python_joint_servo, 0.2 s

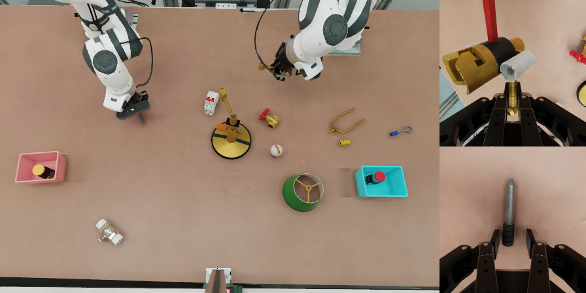R joints 19 14 6 -149 -5 158 3, 365 -349 16, -7 -3 -100, 45 -89 0, 40. L joints 36 -17 -74 -142 -48 119 -91, 271 192 174, -33 -24 -91, 94 -14 -30, 13. Camera 889 6 1027, -34 -1 -94, -1 100 0
right.servo_j([0.323, 0.246, 0.108, -2.609, -0.093, 2.759, 0.044])
right.gripper.move(0.040)
left.servo_j([0.634, -0.298, -1.292, -2.481, -0.835, 2.073, -1.581])
left.gripper.move(0.013)

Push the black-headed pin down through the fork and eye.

right.servo_j([0.324, 0.250, 0.108, -2.602, -0.093, 2.755, 0.044])
left.servo_j([0.697, 0.181, -1.423, -2.365, -0.543, 2.265, -1.990])
left.gripper.move(0.000)
